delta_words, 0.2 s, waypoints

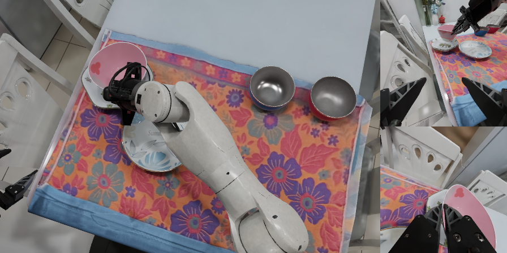R -195 818 382, -65 64 41, 13 -44 89, 3. L -403 818 192, 47 60 65, 80 1 -60, 82. Camera 942, 0 94 33, 100 0 0

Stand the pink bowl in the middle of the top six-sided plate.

R left 21 down 11 away 13 cw 1 close 3
